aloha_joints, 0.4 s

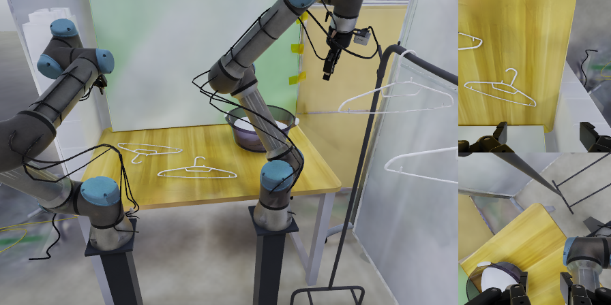R joints -36 -124 77 -34 -74 -179, 117 -502 543, 31 -4 -95, -75 60 -27, 42. L joints 73 -126 112 -103 -81 -16, 377 371 427, 48 2 -88, -2 100 1, 88. Camera -915 14 871, 85 -14 -51, -16 -99 0
[1.276, -2.196, 1.947, -1.802, -1.417, -0.274, 1.00, -0.624, -2.163, 1.346, -0.600, -1.286, -3.126, 0.48]

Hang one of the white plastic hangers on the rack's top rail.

[1.276, -2.196, 1.947, -1.802, -1.417, -0.274, 1.00, -1.117, -2.090, 1.185, -0.456, -1.321, -3.925, 0.47]
